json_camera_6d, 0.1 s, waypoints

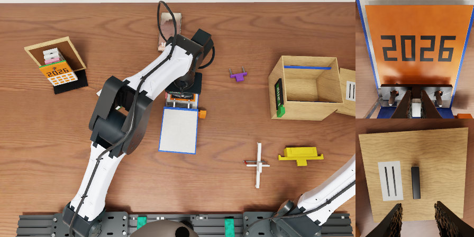R 598 -87 877, 6 9 99, 97 23 -8, 34. L 16 -78 918, -1 33 94, 100 9 -2, 7. Camera 883, 0 -34 -94
{"right": {"position": [0.598, -0.087, 0.877], "rotation": [0.232, -0.970, 0.077, 0.971, 0.226, -0.082], "gripper": 0.034}, "left": {"position": [0.016, -0.078, 0.918], "rotation": [0.086, -0.939, 0.332, 0.996, 0.086, -0.016], "gripper": 0.007}}

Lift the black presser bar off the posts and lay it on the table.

{"right": {"position": [0.597, -0.087, 0.877], "rotation": [0.226, -0.972, 0.070, 0.972, 0.220, -0.079], "gripper": 0.034}, "left": {"position": [0.016, -0.078, 0.917], "rotation": [0.086, -0.938, 0.336, 0.996, 0.085, -0.020], "gripper": 0.000}}
